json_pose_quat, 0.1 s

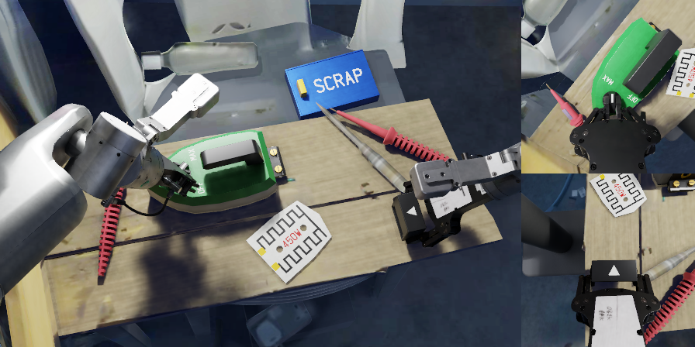R 354 -208 100, -1 65 -76, 100 1 -1, 56. L 484 105 136, 22 -27 -94, -77 -64 0, 10. Camera 124 68 1119, 32 -7 -95, -22 -97 0
{"right": {"position": [0.354, -0.208, 0.100], "rotation": [0.246, -0.663, -0.665, -0.240], "gripper": 0.056}, "left": {"position": [0.484, 0.105, 0.136], "rotation": [0.075, 0.891, -0.420, 0.157], "gripper": 0.010}}

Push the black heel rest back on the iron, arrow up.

{"right": {"position": [0.377, -0.191, 0.102], "rotation": [0.243, -0.662, -0.667, -0.242], "gripper": 0.015}, "left": {"position": [0.485, 0.107, 0.136], "rotation": [0.079, 0.872, -0.458, 0.152], "gripper": 0.000}}
